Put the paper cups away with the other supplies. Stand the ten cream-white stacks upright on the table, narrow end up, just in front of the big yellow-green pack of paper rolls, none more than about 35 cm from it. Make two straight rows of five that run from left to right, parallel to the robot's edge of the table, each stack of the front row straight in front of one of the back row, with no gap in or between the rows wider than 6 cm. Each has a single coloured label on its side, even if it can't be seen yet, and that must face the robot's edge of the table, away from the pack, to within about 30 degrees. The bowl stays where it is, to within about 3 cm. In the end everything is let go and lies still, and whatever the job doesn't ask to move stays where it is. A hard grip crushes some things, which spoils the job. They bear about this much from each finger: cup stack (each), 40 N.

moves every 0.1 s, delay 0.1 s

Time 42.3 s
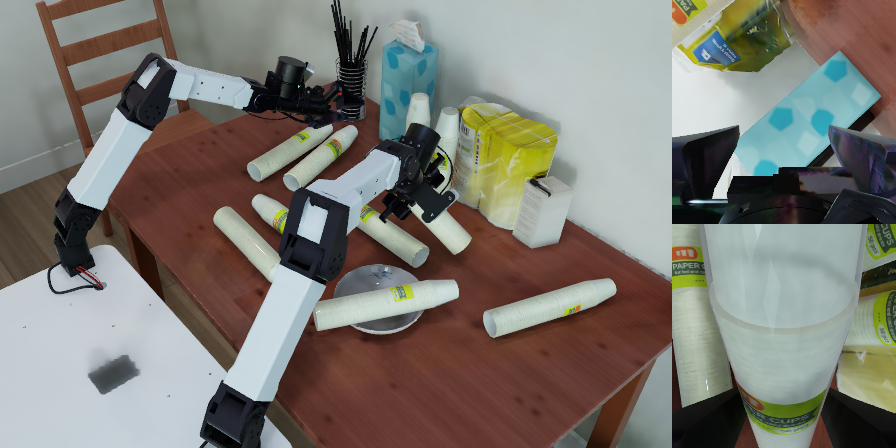C540 R548716527525576560577447535046 L515706598590533530456575550079

R522487501515515509490
R522486502515514510490
R521486503515514510490
R521488504515514510490
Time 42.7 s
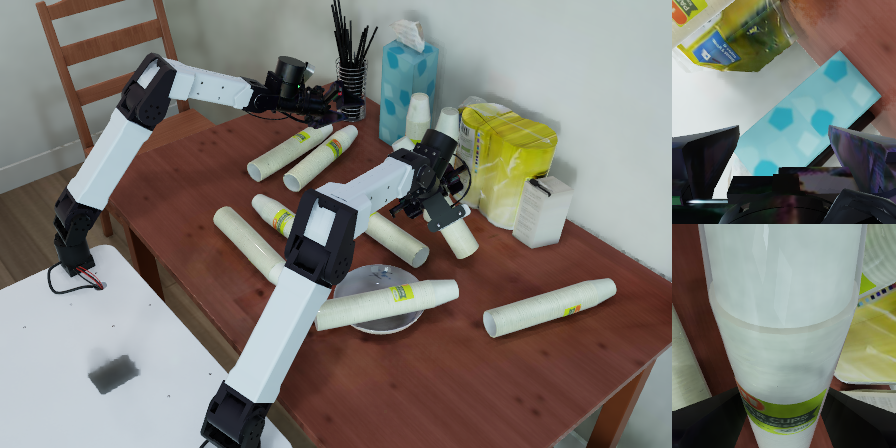C540 R556713526528570565587452514046 L515706598590533530456575550079

R520490507515514510490
R520491508515514510490
R520491509515514510490
R519490511516514510490
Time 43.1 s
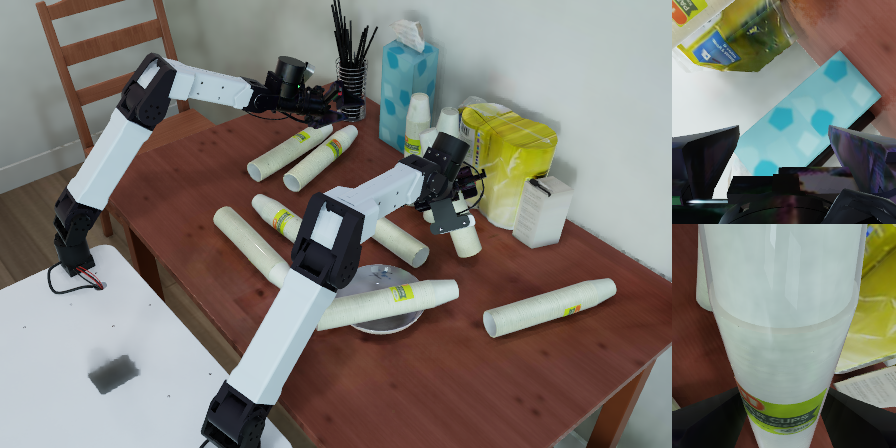C540 R563712528533563570592463489046 L515706598590533530456575550079

R518491512516514510490
R518492512516514510490
R517494513516514510490
R518495513516514510490
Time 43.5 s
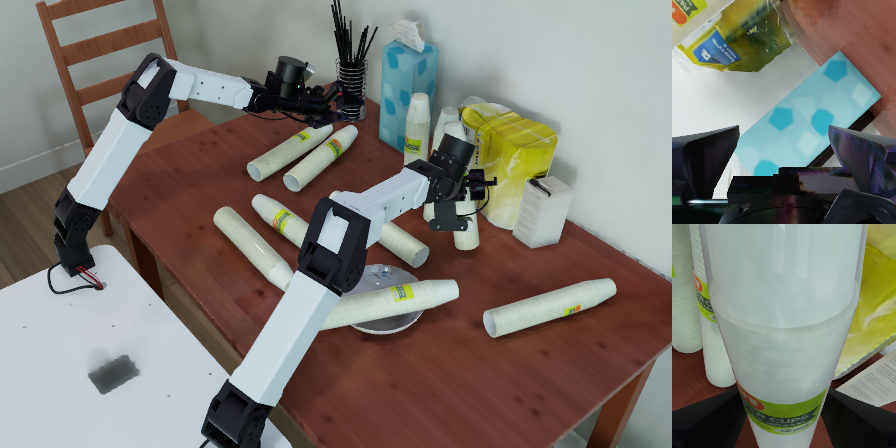C540 R569711533539555574592480467046 L515706598590533530456575550079

R516499512515512509490
R513503510513510508490
R510503509511508506490
R507502506508505503490
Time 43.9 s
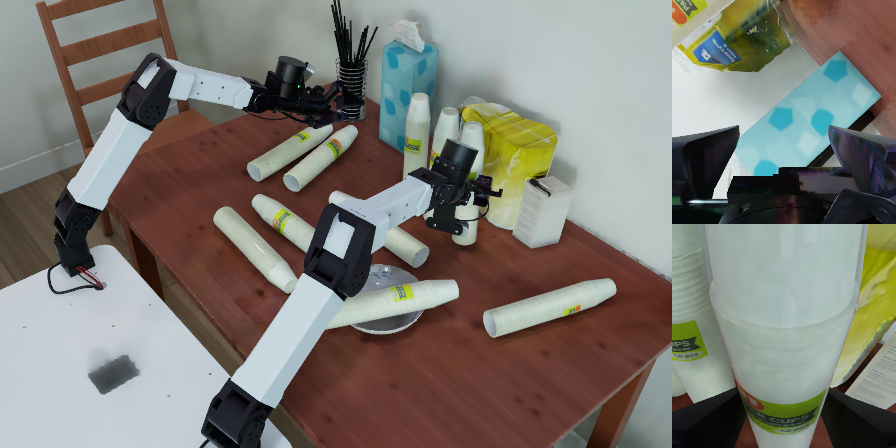C540 R573714536543550575588496452046 L515706598590533530456575550079

R504501504505502500490
R502502503503500499490
R501504503
R501505503
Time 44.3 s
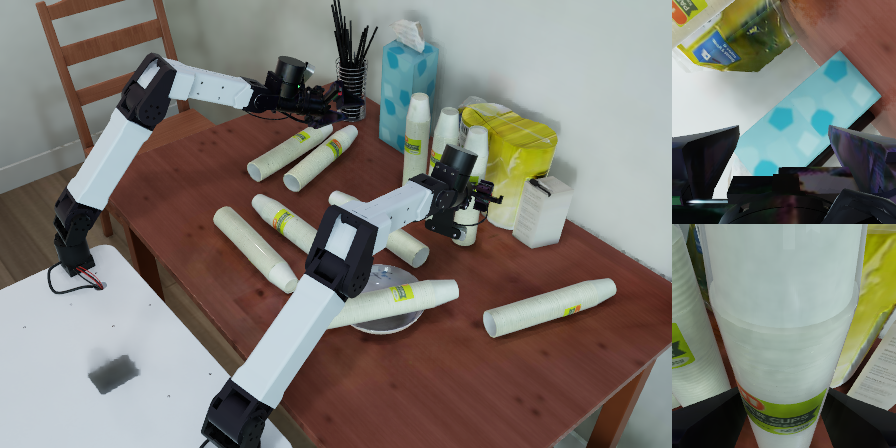C540 R574715536545548575586498450046 L515706598590533530456575550079

R501506503502500500490
R500505502
R500505501
R500505501
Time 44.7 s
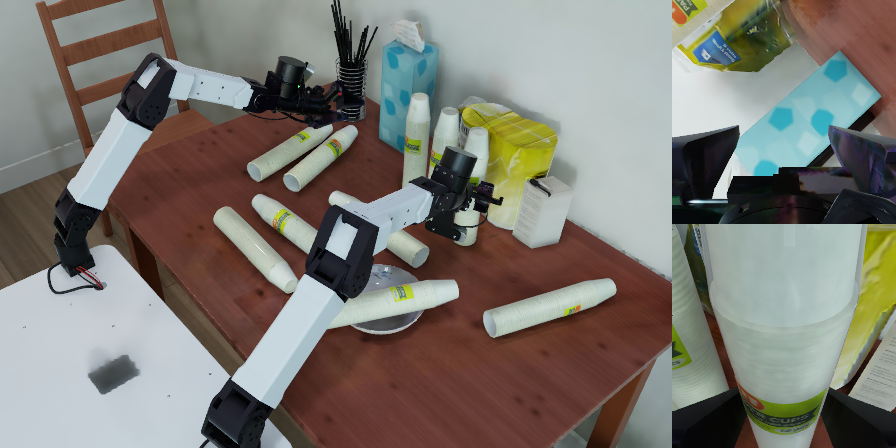C540 R575715537545547576586499449046 L515706598590533530456575550079

R499505501
R499505501
R499505501
R499504501
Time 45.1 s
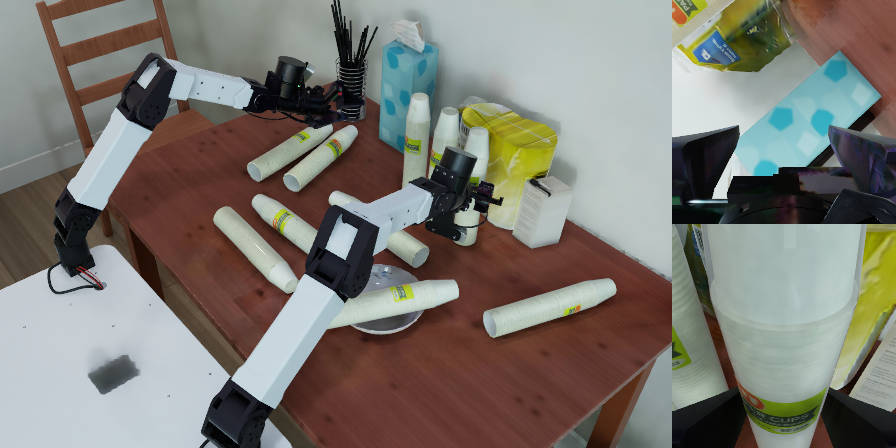C540 R575715537546546576586499449046 L515706598590533530456575550079

R499504501
R500504500
R499504500
R499503500
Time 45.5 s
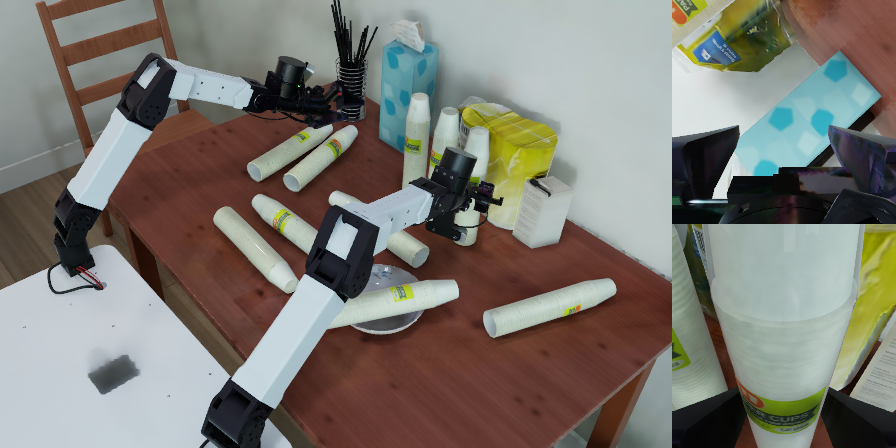C540 R575715537546546576586499449046 L515706598590533530456575550079

R499503499
R499503500
R499503499
R499503499
R499503499
R499502499
R500502499
R500502499
R499502500
R499502500
R499502500
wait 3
R500501500500500500535
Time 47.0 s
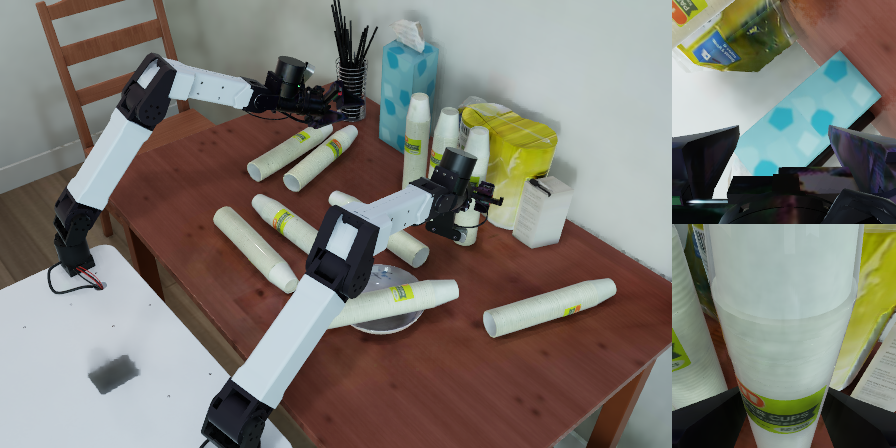C540 R575715537546546576586499449047 L515706598590533530456575550079

R500501500500500500535
R501498501501500499525
R503483503505500496506
R504482503505500496500
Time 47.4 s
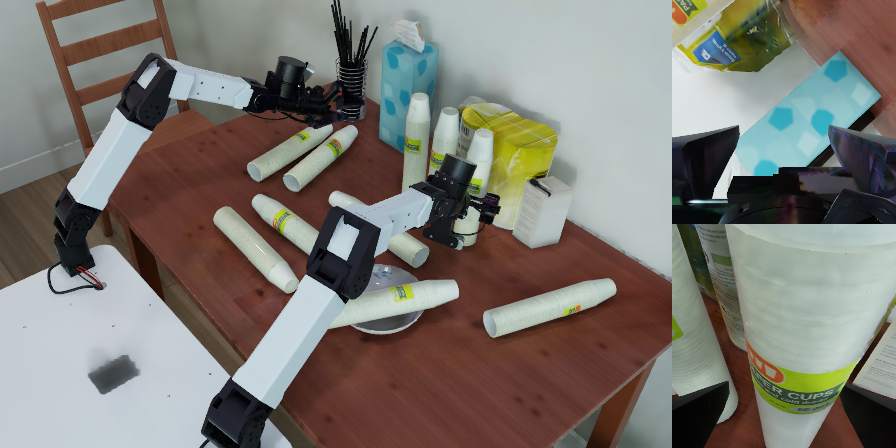C540 R574720536544550575586500450080 L515706598590533530456575550079

R503486502503500497500
R502492501
R501496500
hold
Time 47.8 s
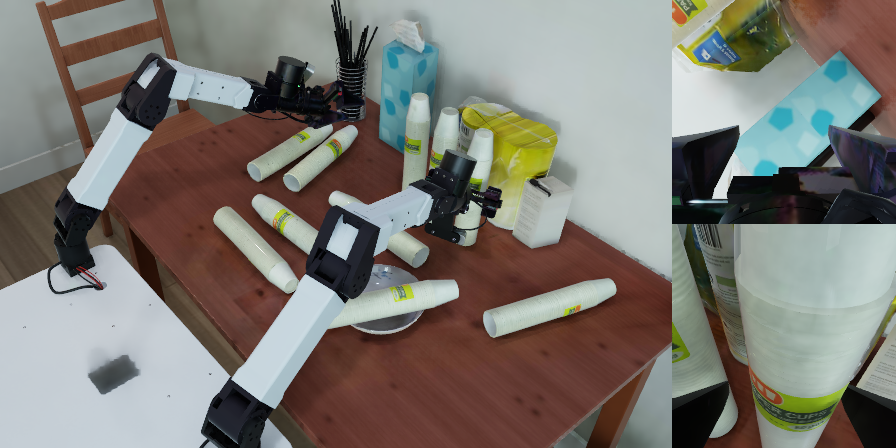C540 R574717537545547576586499450080 L515706598590533530456575550079

hold
hold
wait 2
R496496492 L502505490493498503500
R492493485 L503509480486495506500
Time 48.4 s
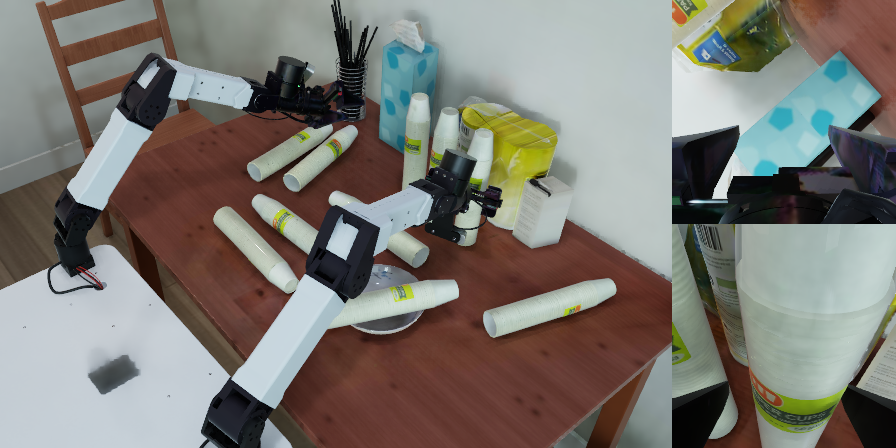C540 R573717536544548576586499450080 L515707598589535529455575548079

R488485478 L503513473482494508500
R484482474501499498500 L502513473482494508500
R488486482 L500509484487495505500
R485486485500496496500 L500509487489495505500
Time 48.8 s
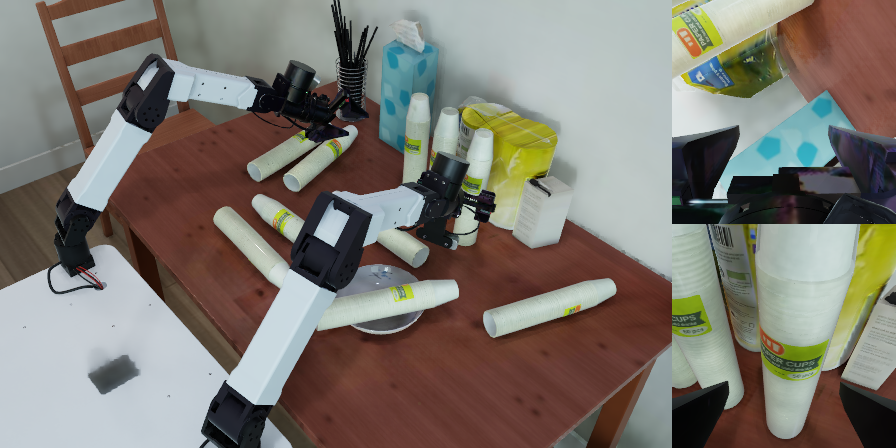C540 R568711527545547576586499450080 L516712587584548525446579530079

R477488483498494494500 L500508486489495505500
R474485481497492493500 L501509482488495505500
R471483484497491490500 L501512479486494506500
R468486485496489489500 L501511480485494507500
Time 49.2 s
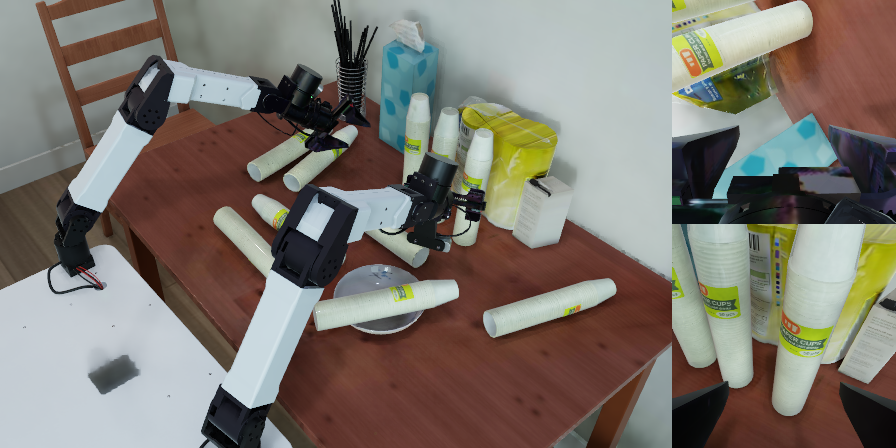C540 R559706519543546578590490457080 L517714580580557521440578515079

R472489489497490490500 L501511483487494506500
R472488488497490489500 L501514482487494507500
R470489486496489488500 L502515480486493508500
R474490490497490490500 L501512483488494507500
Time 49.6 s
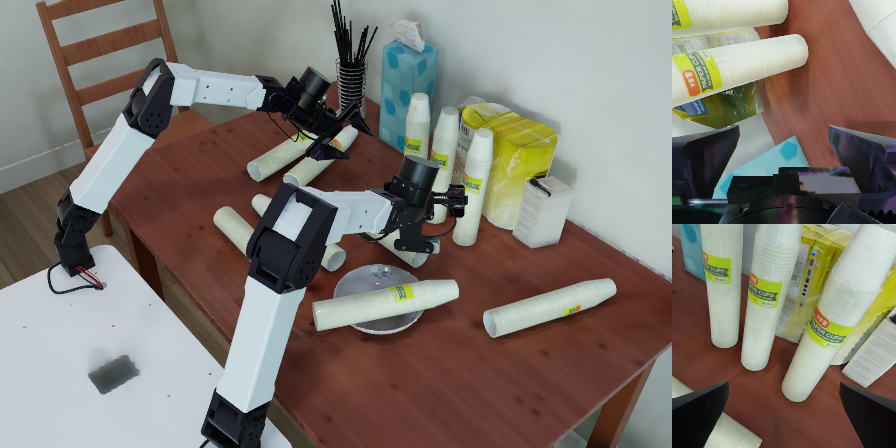C540 R548702514538545581592476470080 L518717572574565516434575499079

R474490489498490490500 L501512483487494507500
R470491485497490489500 L501512483486493507500
R472489487497490490500 L501511483487493506500
R473488487498490490500 L500511481487494506500
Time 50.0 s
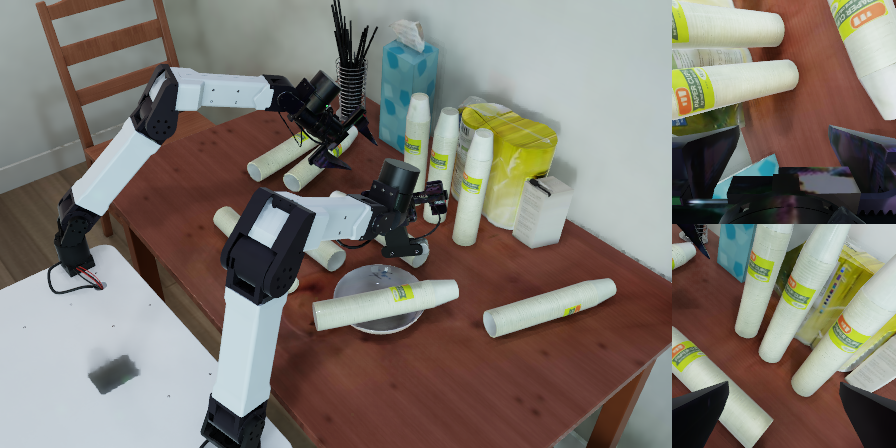C540 R536698508533543584591463483080 L519719565568573510430568481079

R471491483497490489500 L500511480487494506500
R471490484497490489500 L500511480487494506500
R471489484498490489500 L500511478487494507500
R469490482497490490500 L499511477486493507500
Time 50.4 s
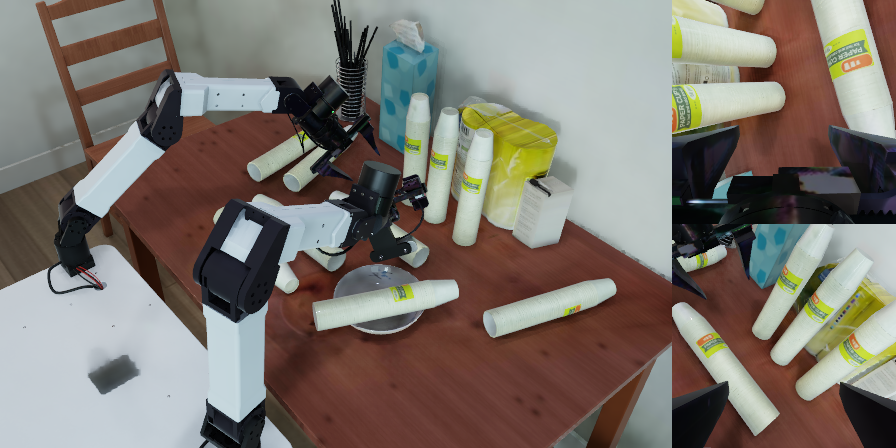C540 R525693501528541587587450495080 L520721557563577503428560466079

R469491482497490490500 L497512477486494506500
R469491482497490490500 L497513476486494506500
R468492481497490489500 L497513475486493507500
R471492483497490490500 L497513476487494507500
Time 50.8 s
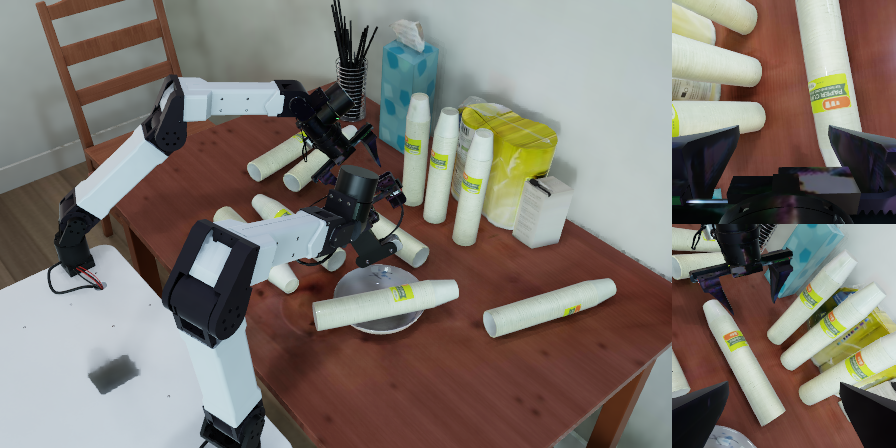C540 R514689493523540589579440507080 L520724548559581494427549452079

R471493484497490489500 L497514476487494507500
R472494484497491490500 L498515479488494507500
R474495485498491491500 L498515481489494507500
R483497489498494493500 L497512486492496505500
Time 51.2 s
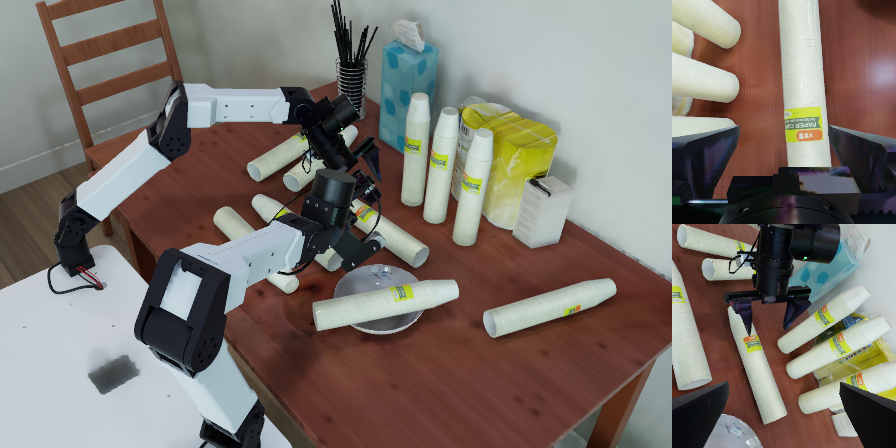C540 R505686488518539590571432515080 L520727541555583487428539443079

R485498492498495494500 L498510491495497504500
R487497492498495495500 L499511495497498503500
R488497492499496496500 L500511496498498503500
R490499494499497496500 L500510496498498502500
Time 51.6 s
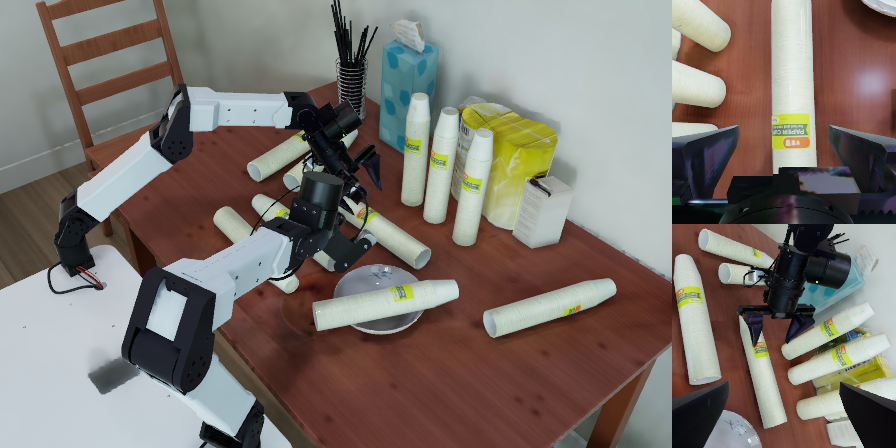C540 R500685485515539591566428520080 L520729539553583484428535440079

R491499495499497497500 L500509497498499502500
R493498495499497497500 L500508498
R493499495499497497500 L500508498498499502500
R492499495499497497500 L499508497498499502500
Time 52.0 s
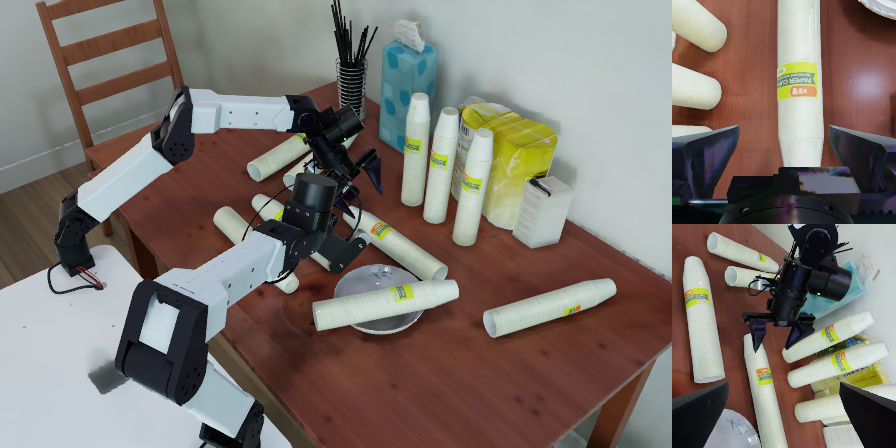C540 R497684483514539591563425523080 L520731538553583483428533439079

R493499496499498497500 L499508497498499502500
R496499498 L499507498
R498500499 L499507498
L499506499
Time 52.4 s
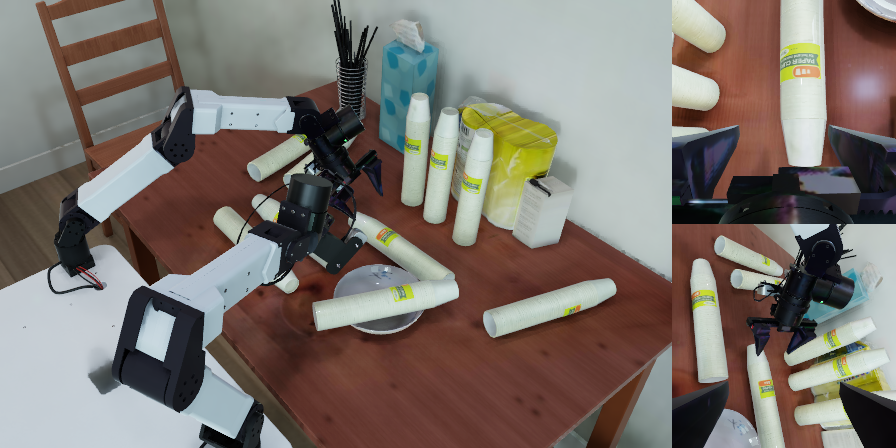C540 R495684483513539591561425524080 L520731537553583483429533438079

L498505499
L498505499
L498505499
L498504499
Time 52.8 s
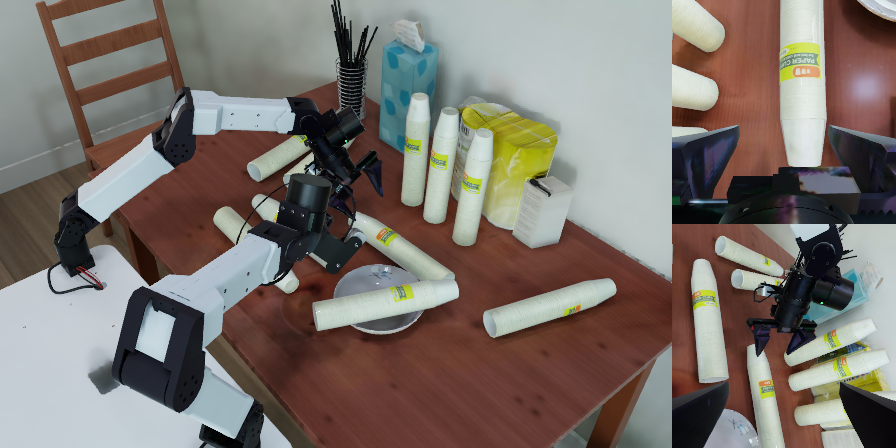C540 R495684483513539591561424524080 L521732537553583483429533438079

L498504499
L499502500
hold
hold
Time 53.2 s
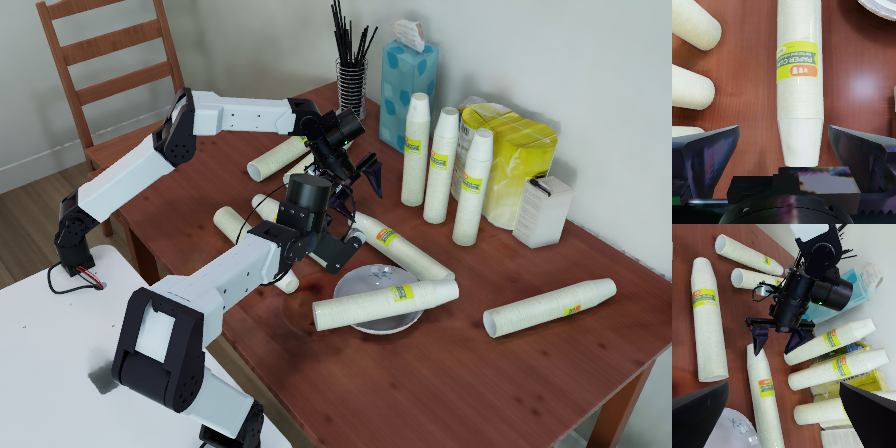C540 R495684482513539591561424524080 L520733537552584482428531438079

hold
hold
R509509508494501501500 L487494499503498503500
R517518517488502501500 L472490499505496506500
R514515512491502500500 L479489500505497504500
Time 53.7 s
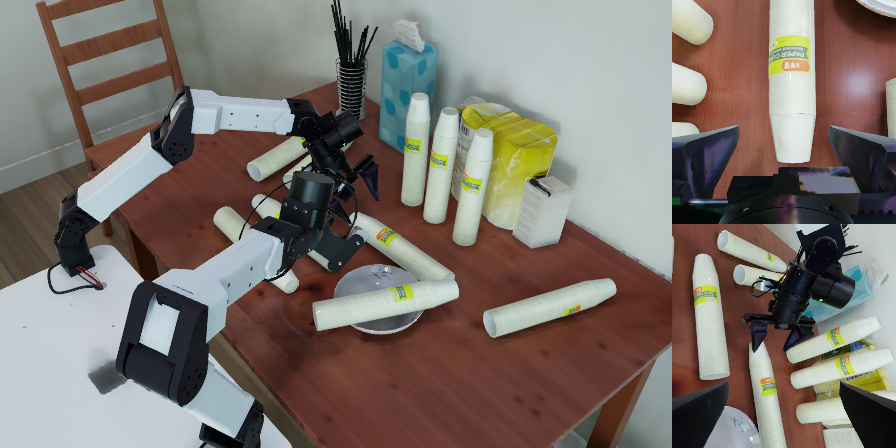C540 R498687486513546588562427529080 L515732536548587485428529437079

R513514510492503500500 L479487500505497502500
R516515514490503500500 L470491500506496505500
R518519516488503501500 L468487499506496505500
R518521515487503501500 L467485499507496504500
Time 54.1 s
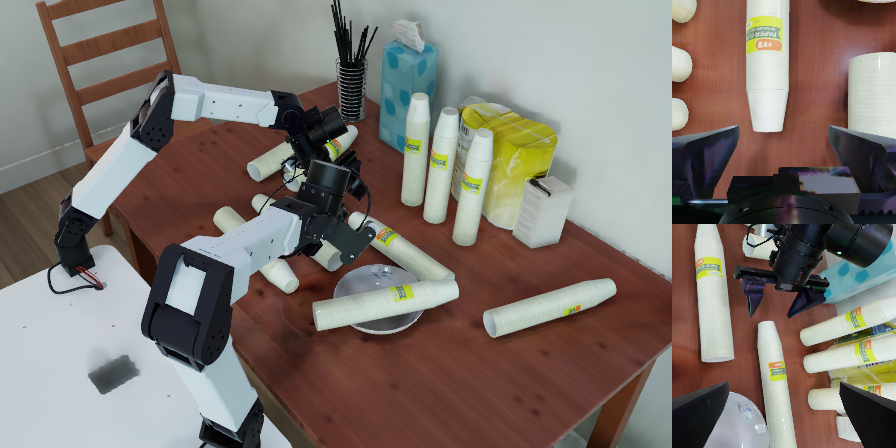C540 R504694491516558580563432537080 L505728535543590492429529436079

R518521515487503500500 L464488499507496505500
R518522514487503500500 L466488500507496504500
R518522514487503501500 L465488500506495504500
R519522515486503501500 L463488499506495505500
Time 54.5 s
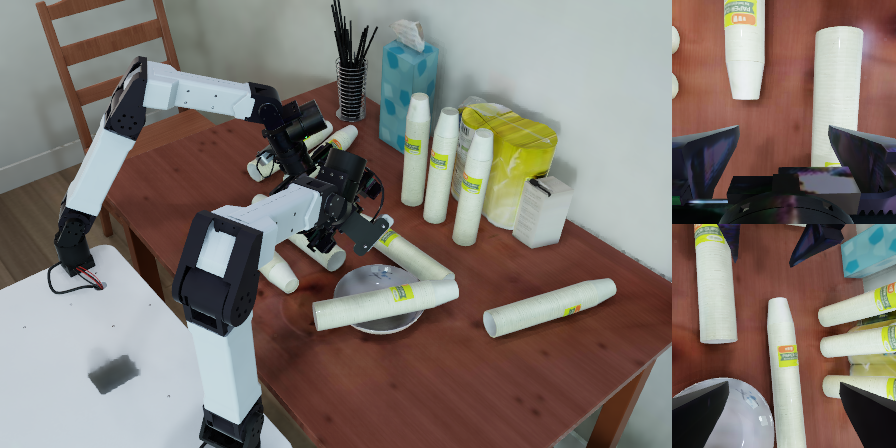C540 R512703498518571568565440546080 L489723534537593502430529435079

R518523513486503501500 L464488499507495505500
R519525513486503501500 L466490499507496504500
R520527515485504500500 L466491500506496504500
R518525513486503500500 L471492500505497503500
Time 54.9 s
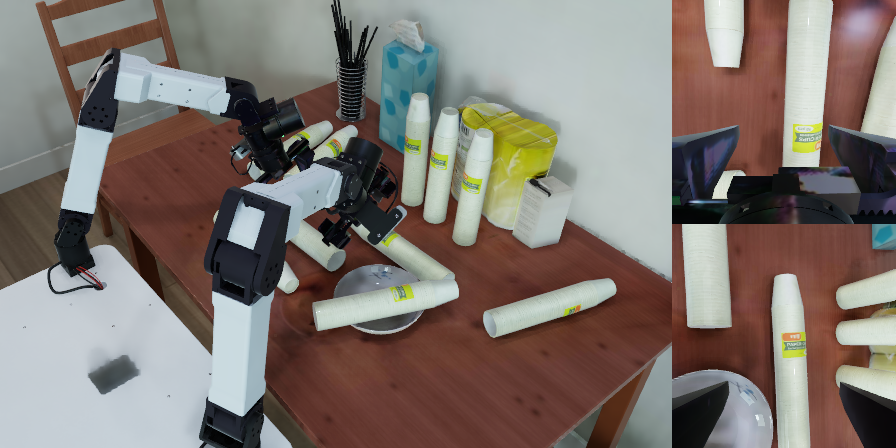C540 R518710505520581556567448552080 L478720533533594510432531434079

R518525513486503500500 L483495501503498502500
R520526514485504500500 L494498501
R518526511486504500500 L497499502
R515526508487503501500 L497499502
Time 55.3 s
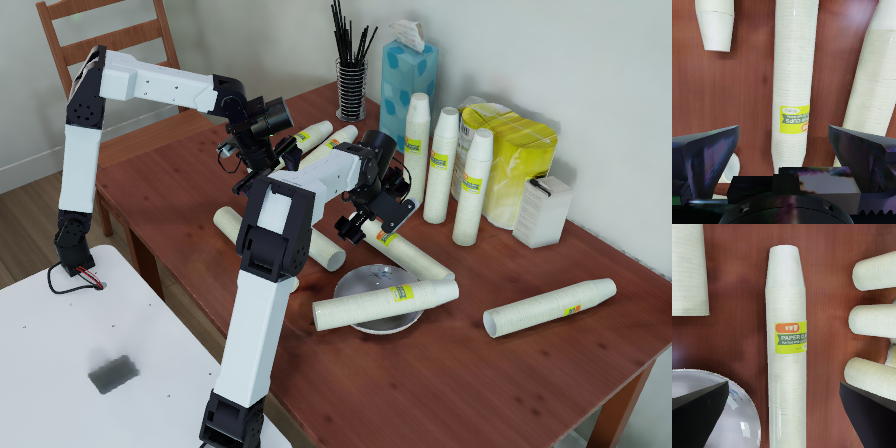C540 R526719511522589541569456558080 L475719533531594512432531434079

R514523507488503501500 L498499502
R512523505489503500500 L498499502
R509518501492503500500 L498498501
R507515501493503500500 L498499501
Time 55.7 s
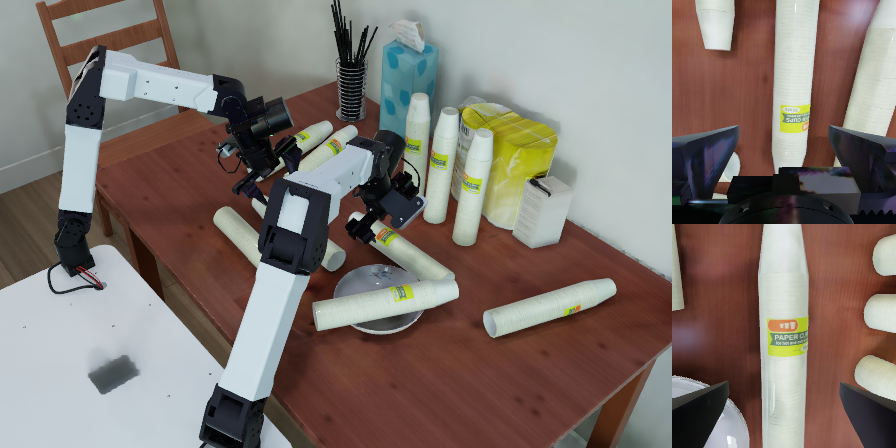C540 R531726515523592530570463561080 L475718533531594512432531434079

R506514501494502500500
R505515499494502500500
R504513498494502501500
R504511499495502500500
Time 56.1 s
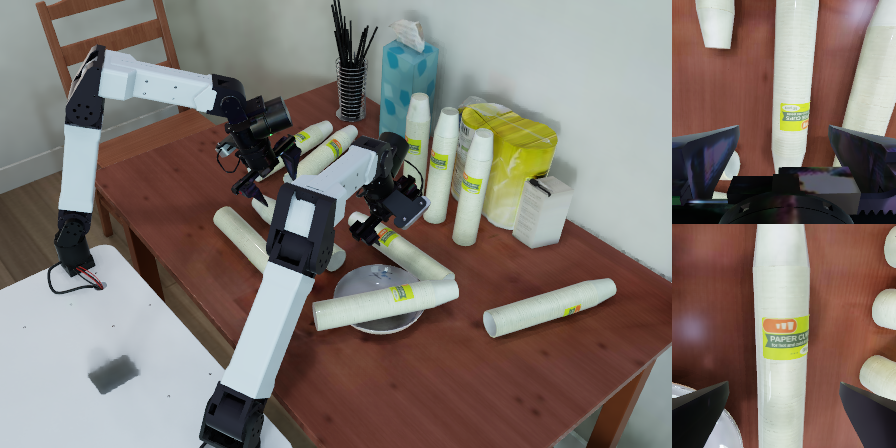C540 R532728517524594526570465562080 L474718534531594512432531434079

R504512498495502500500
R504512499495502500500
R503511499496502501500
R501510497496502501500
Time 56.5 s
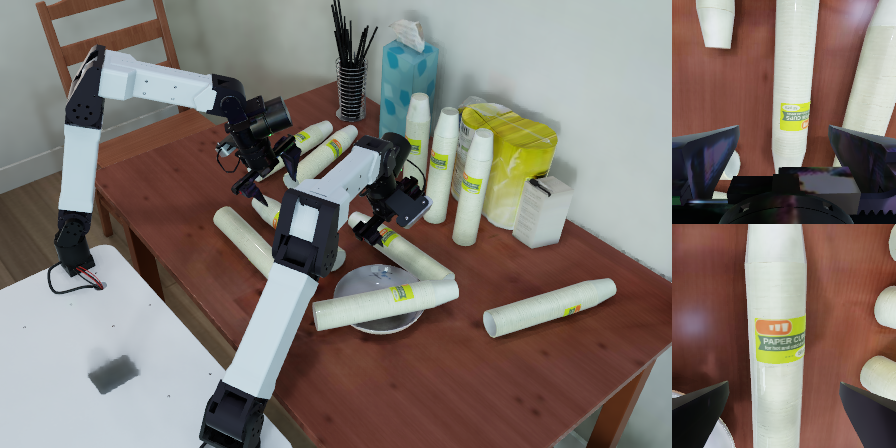C540 R534731518524594523571466562080 L474718534531594513432531434079

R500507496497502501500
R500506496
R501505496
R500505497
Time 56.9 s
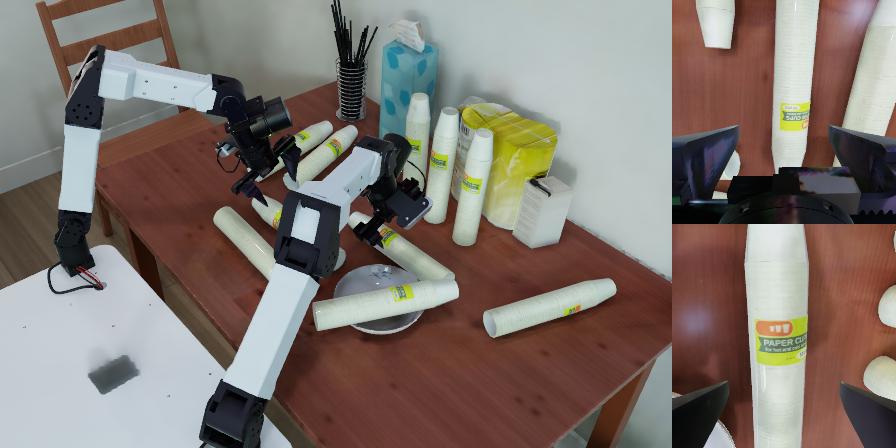C540 R534731517524594522571467562080 L474718534531594513432531434079

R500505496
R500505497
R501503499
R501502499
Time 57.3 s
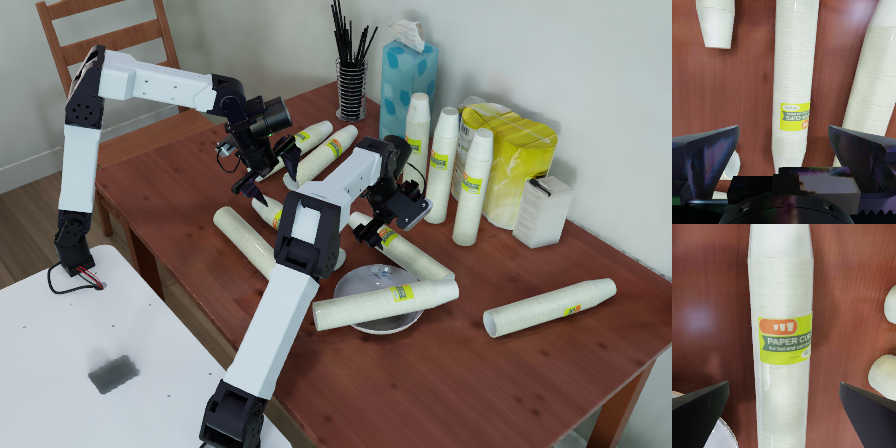C540 R534732517524595521572468562080 L474718534531594513432531434079

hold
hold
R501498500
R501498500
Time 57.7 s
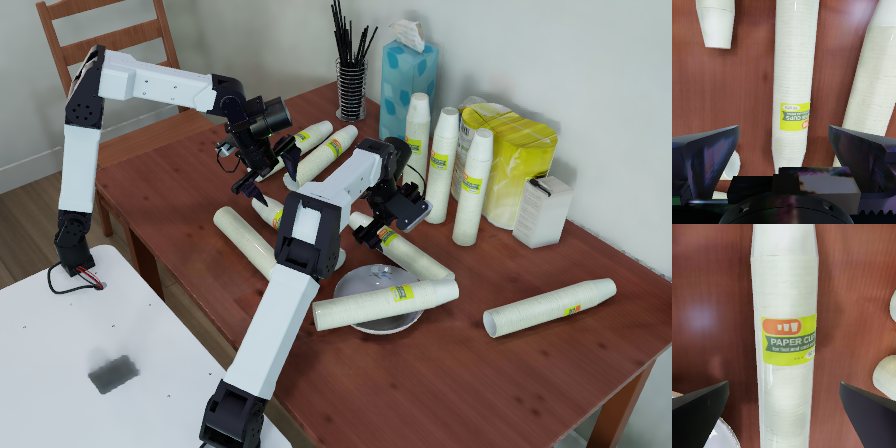C540 R534733517524595520572469562080 L474718534531594513432531434079

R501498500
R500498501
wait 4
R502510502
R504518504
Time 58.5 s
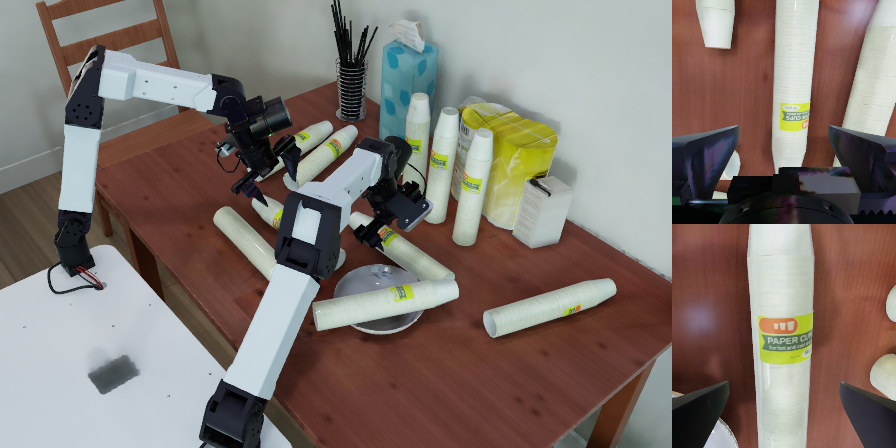C540 R534734517524595520572468562080 L474718534531594513432531434079

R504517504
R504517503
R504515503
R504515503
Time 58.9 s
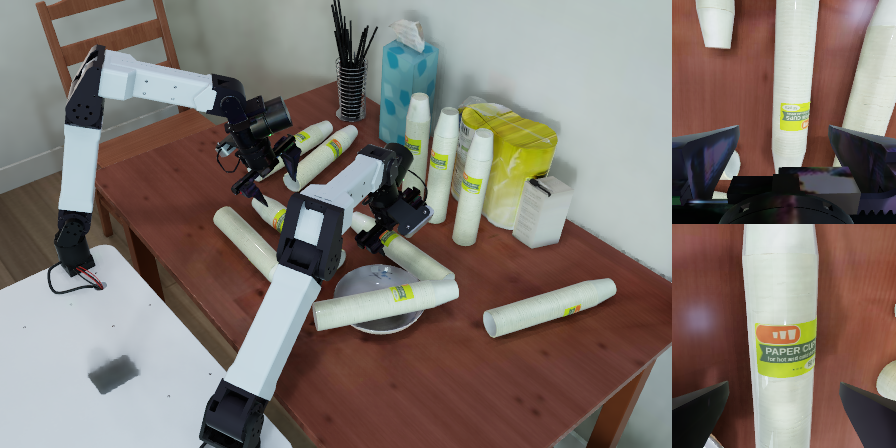C540 R535738518524595521572468561080 L474718534531594513432531434079

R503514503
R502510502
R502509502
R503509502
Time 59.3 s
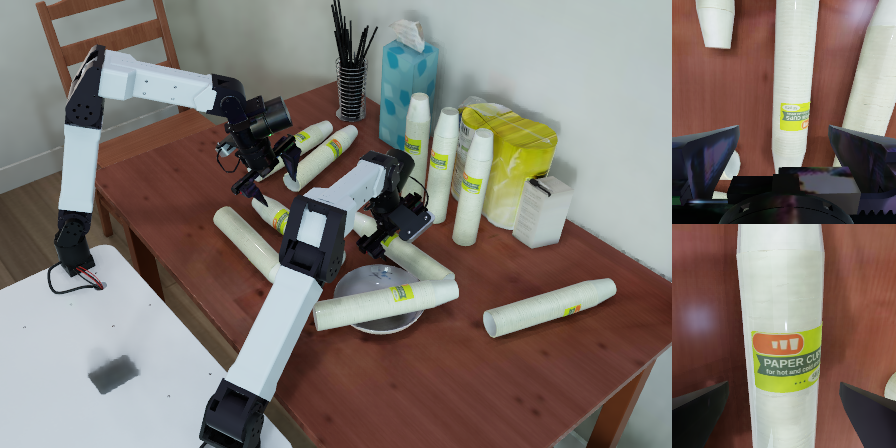C540 R536741519524595521573468561080 L474718534531594513432531434079

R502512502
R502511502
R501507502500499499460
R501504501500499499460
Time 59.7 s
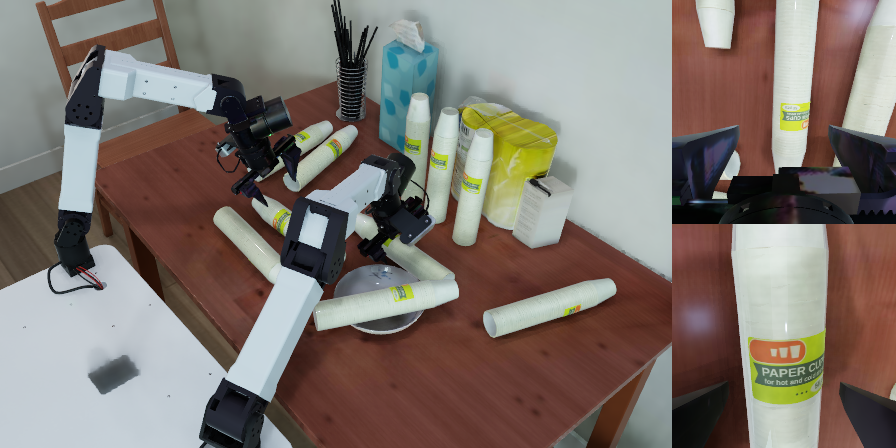C540 R537744519524595520573469561066 L474718534531594513432531434079

R501503501500499500463
R501501501500499500479
R500501501500499500482
R500502500500499500483
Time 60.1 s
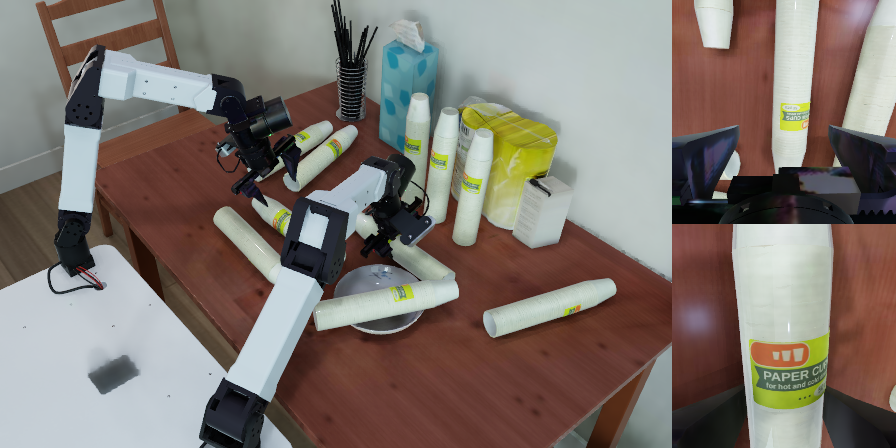C540 R537745519524595520572468562046 L474718534531594513432531434079

R500502500500500500483
hold
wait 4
R500489501
R500479501
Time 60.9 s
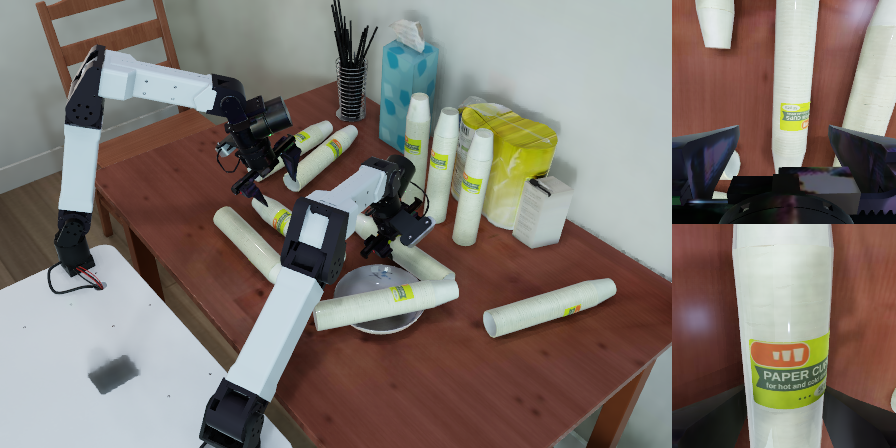C540 R537743520525595521572468562046 L474718534531594513432531434079

R501469507505501497490
R501467512508502495490
R501477511507502496490
R501487506504501498490
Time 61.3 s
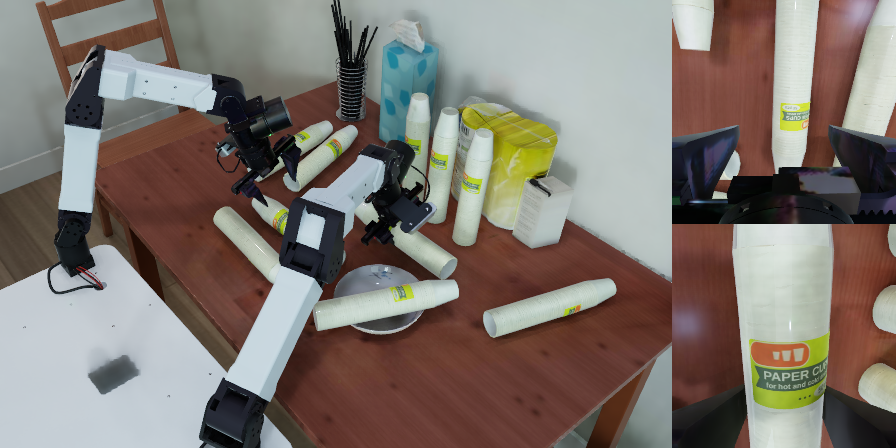C540 R537734523529592527571461558046 L474718534531594513432531434079

R502495501
R501497499
R501497499
R500497500
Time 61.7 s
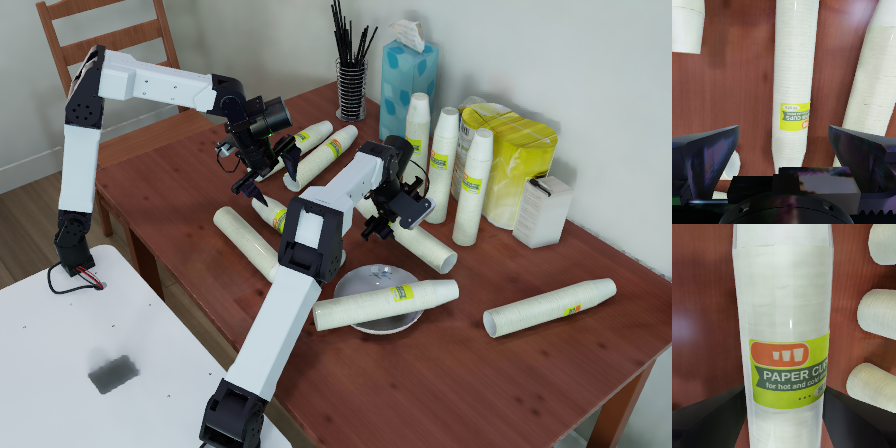C540 R538734523529592527571460558046 L474718534531594513432531434079

R501496500
R500497500
hold
hold
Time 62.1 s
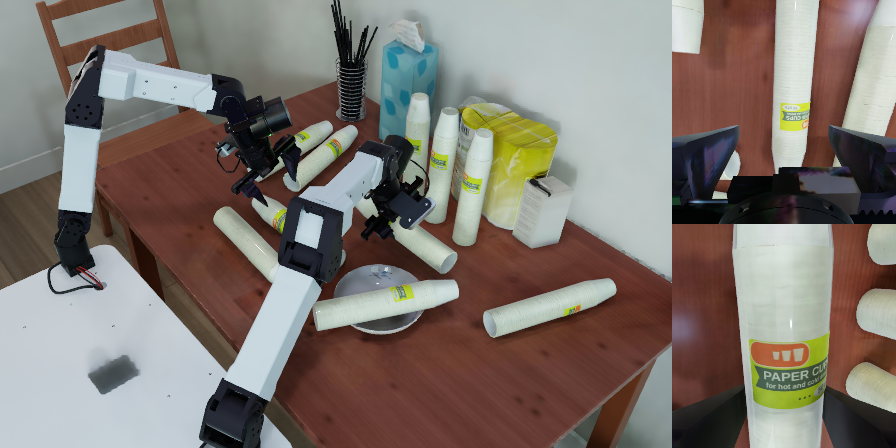C540 R538733523529592527571460558046 L474718534531594513432531434079

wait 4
R510501505505506495490
R520503510509511491490
R525501515514513488490
R523499515515512488490
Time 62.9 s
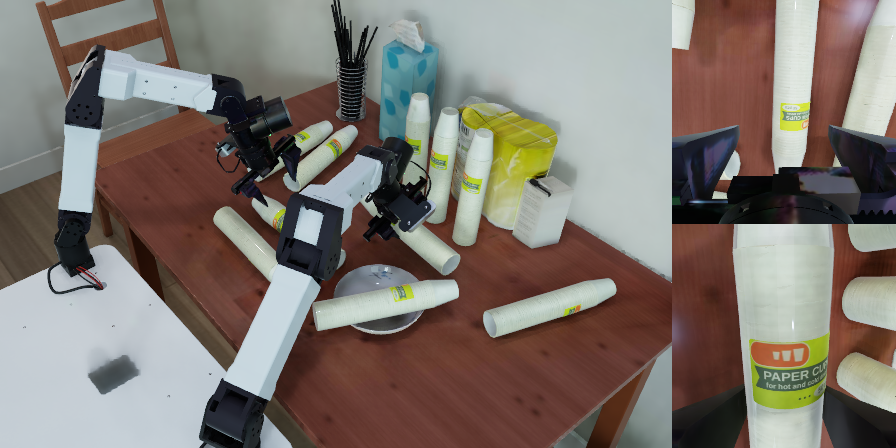C540 R544735525542585532573448544046 L474718534531594513432531434079

R520495513516512487490
R516492511517512487490
R511490508517511487490
R509489507517511487490
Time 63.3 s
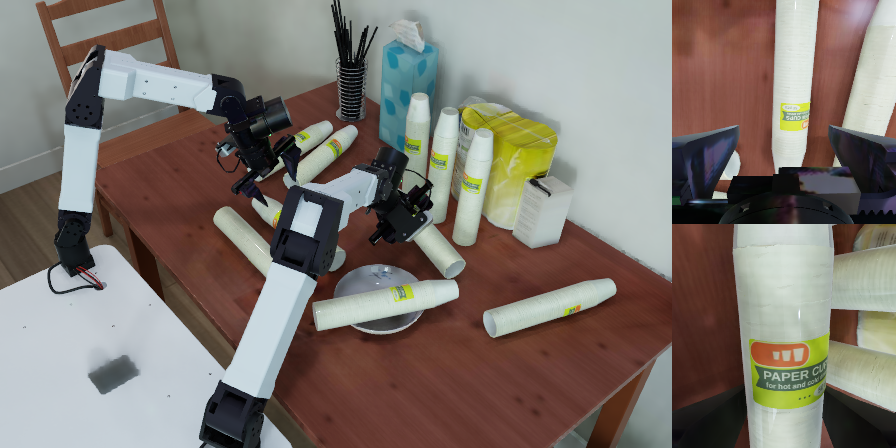C540 R548734527557573538569433525046 L474718534531594513432531434079

R507486503518511487490
R505485500518511487490
R503482499519511488490
R501480498520510489490
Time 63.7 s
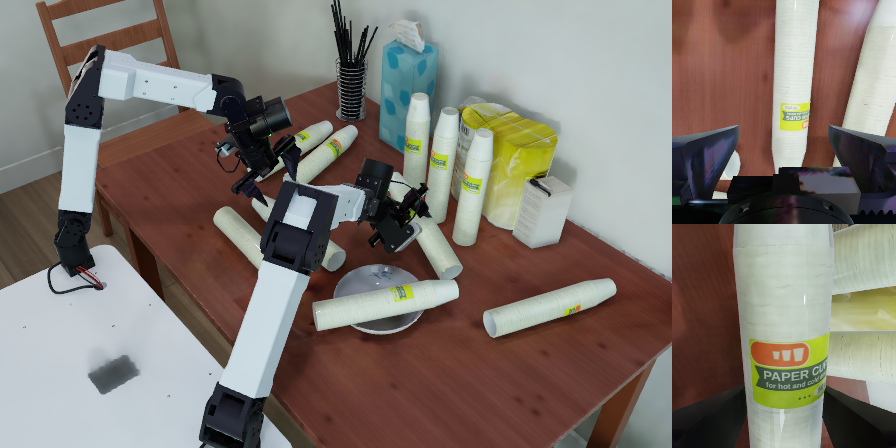C540 R550731526573555541560420501046 L474718534531594513432531434079

R500479496520510489490
R500479496520511490490
R501478497520511491490
R501478497520510492490
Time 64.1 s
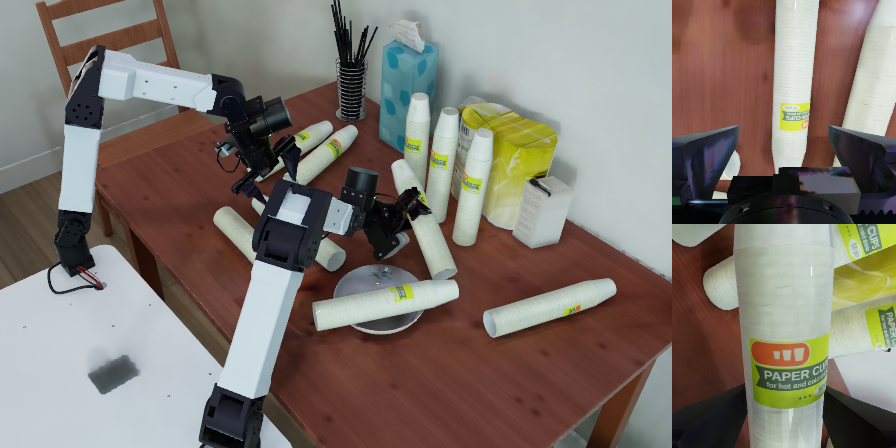C540 R549724524585533541546416472046 L474718534531594513432531434079

R502478498521510493490
R502479499521510493490
R503482502521509494490
R504486503520508496490
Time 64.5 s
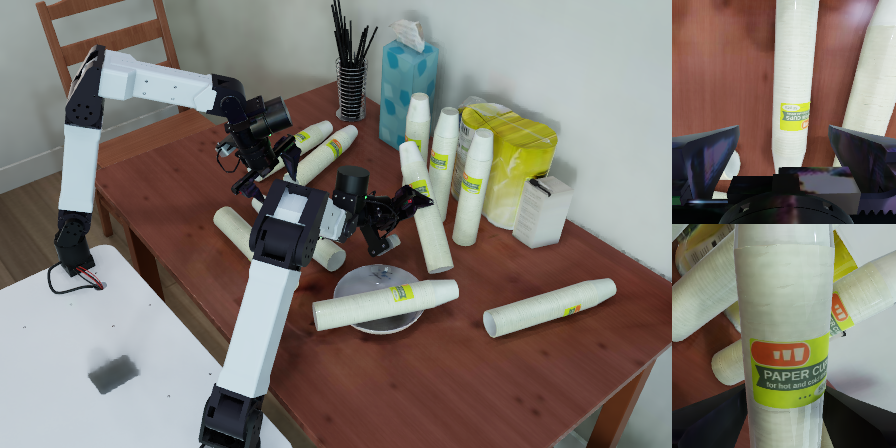C540 R551716524592517535534423446046 L474718534531594513432531434079

R505486504521508497490
R506485505522508497490
R505489506522506499490
R506491505522505500490
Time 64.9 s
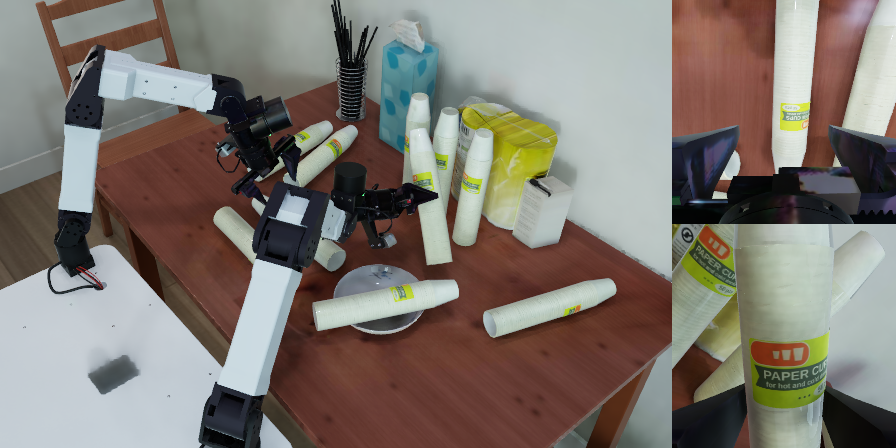C540 R553711525596506527525440424047 L474718534531594513432531434079

R506493504523504500490
R507494503523503501490
R507496501523502502490
R508496499523501503490
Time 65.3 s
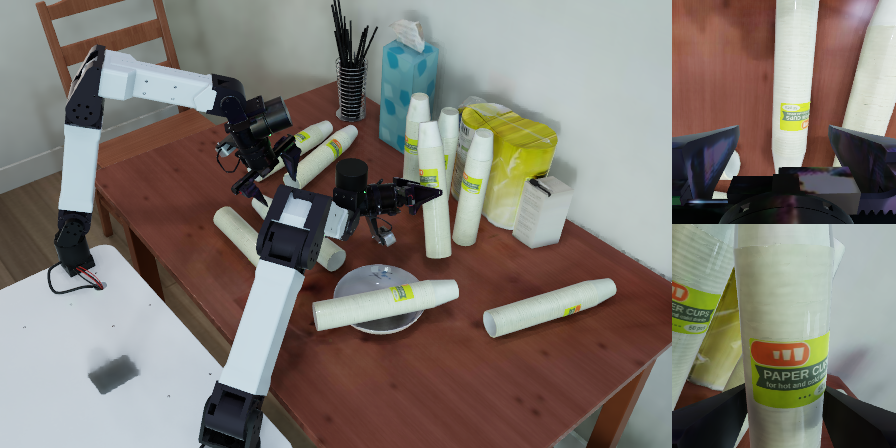C540 R556708525597501523521463410047 L474718534531594513432531434079

R508498499523500504490
R509500499523500504490
R508508499522499504490
R507514499519498504490
